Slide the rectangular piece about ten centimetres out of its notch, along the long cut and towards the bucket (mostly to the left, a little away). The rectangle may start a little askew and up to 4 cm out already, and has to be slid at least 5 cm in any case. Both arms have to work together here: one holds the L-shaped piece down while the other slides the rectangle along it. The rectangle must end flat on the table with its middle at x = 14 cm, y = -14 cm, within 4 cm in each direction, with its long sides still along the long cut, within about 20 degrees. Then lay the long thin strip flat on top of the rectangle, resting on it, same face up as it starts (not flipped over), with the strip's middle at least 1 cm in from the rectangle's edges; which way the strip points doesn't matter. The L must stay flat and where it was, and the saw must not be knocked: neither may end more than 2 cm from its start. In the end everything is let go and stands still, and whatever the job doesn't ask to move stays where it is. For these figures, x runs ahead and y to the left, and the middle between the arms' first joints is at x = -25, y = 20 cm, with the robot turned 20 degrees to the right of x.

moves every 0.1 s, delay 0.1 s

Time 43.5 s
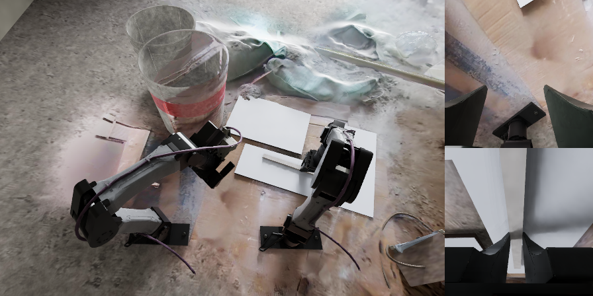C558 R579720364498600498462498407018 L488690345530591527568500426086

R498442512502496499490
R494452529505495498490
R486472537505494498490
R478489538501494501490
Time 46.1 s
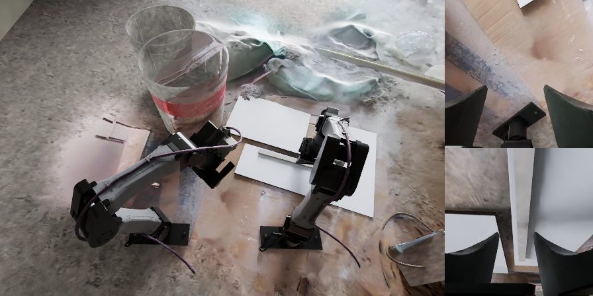C558 R576715376501600504467505406053 L488690345530591527568500426086

R498520489496499502500
R498520489496499502500
R497519488495499502500
R497520488495499502500
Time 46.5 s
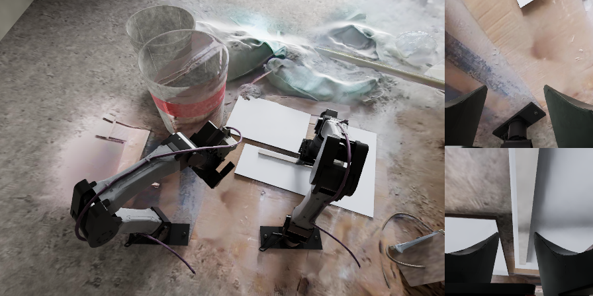C558 R577717376502600506467506406053 L488690345530591527568500426086

R497522489495499502500
R497523488494499503500
R497522487494499503500
R497518487494499503500
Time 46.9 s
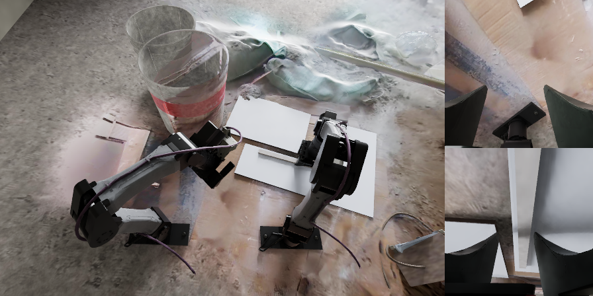C558 R577720376502600506467507406053 L488690345530591527568500426086

R497516487495499502500
R497514488495499502500
R497514488495499502500
R497515488495499502500
R497515488495499502500
R497514488495499502500
R497515488495499502500
R497514488495499502500
R497514488495499502500
R497515488495499502500
R497515488495499502500
R497514488495499502500
R497514487495499502460
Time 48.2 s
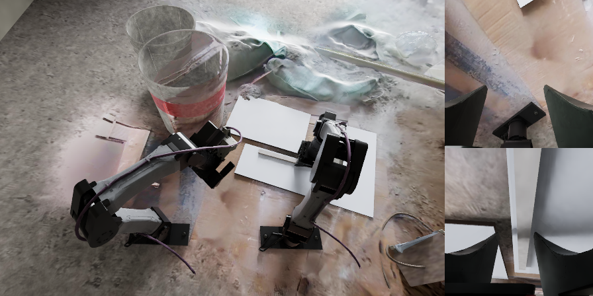C558 R577720376502600506467506406053 L488690345530591527568500426086

R497514488495499502460
R498514490495500502463
R500513494497501501482
R500513494497501501483
